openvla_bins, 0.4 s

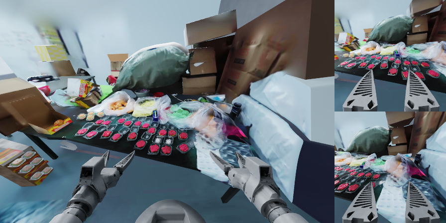R 288 215 491, 1 -19 98, 100 1 -1, 119. L -235 212 490, 0 -21 98, 100 2 0, 119. Base. Camera 657, 0 -84 -54

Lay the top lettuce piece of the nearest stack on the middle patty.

128 128 128 128 128 128 253 128 128 128 128 128 128 252 142 136 127
